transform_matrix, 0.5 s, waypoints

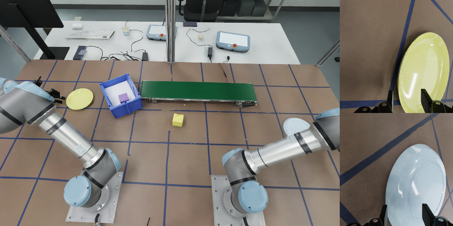R 385 -914 41, 34 58 -74, 37 64 67, 50. L 581 732 54, 22 -61 -76, 26 -72 65, 43. Camera -93 -31 1028, 52 2 -85, 3 -100 -1
right matrix: -0.865 0.374 0.336 0.385 0.502 0.640 0.581 -0.914 0.002 0.671 -0.741 0.041; gripper: 0.050
left matrix: 0.940 0.263 0.217 0.581 0.341 -0.715 -0.610 0.732 -0.005 0.648 -0.762 0.054; gripper: 0.043

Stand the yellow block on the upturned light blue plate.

right matrix: -0.869 0.369 0.331 0.380 0.496 0.641 0.586 -0.921 0.004 0.673 -0.739 0.074; gripper: 0.069
left matrix: 0.941 0.260 0.218 0.580 0.339 -0.718 -0.608 0.737 -0.002 0.646 -0.763 0.089; gripper: 0.065
